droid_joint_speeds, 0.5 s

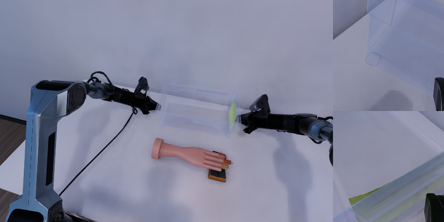R joints -2 141 -99 75 56 -110, 529 -144 48, 32 79 -53, 89 -44 -12, 0. L joints 7 137 -88 -77 59 111, 501 191 48, 35 -80 -49, -83 -51 24, 0. Camera 2 5 603, 65 19 -74, 28 -96 0

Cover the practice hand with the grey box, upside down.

[0.01, -0.03, 0.05, 0.03, -0.07, -0.01, 1.00, -0.01, -0.02, 0.03, -0.02, -0.05, 0.00, 1.00]
